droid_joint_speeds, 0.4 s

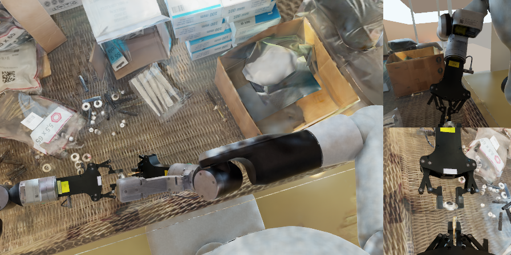R joints 60 28 -86 -121 58 51 -19, 299 141 102, 33 67 -67, 94 -18 28, 4. L joints -47 73 82 -86 -63 -38 -71, 296 187 116, -8 -98 -17, -99 10 -9, 23. Camera 183 36 932, 22 -6 -97, -26 -96 0

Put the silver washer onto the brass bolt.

[0.00, 0.00, 0.00, 0.00, 0.00, 0.00, 0.00, 1.00, -0.01, 0.06, 0.02, -0.11, 0.08, 0.00, 0.15, 0.74]
